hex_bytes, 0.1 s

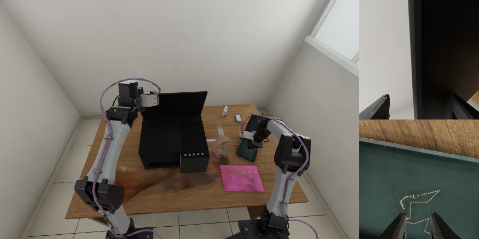R 434 847 531, -17 98 6, 31 -1 95, 19. L -198 470 580, -6 39 92, 2 92 -39, 49. Camera 898, -1 74 67, 100 1 0

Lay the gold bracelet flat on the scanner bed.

86A77780D82B85277DC6D80080080080080080077B
